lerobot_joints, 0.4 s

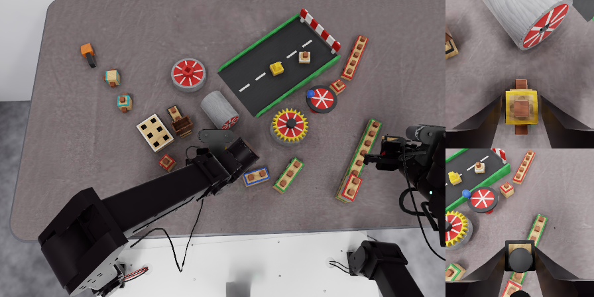R joints -8 46 47 -47 -1 0, 245 -335 191, 68 -8 -72, -13 -99 -1, 31. L joints -54 107 63 -24 -25 -47, 292 27 22, 52 -3 -85, -3 -100 1, 43. Camera 76 32 765, 30 -1 -95, -5 -100 0
{"right_j1.pos": -7.9, "right_j2.pos": 45.7, "right_j3.pos": 47.1, "right_j4.pos": -47.0, "right_j5.pos": -1.1, "right_j6.pos": -0.1, "right_grip.pos": 34, "left_j1.pos": -53.8, "left_j2.pos": 106.6, "left_j3.pos": 62.9, "left_j4.pos": -24.5, "left_j5.pos": -25.2, "left_j6.pos": -46.6, "left_grip.pos": 47}

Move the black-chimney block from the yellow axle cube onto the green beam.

{"right_j1.pos": -7.1, "right_j2.pos": 55.6, "right_j3.pos": 46.3, "right_j4.pos": -41.3, "right_j5.pos": 3.9, "right_j6.pos": 7.7, "right_grip.pos": 0, "left_j1.pos": -53.2, "left_j2.pos": 98.4, "left_j3.pos": 64.6, "left_j4.pos": -33.6, "left_j5.pos": -24.3, "left_j6.pos": -45.1, "left_grip.pos": 91}
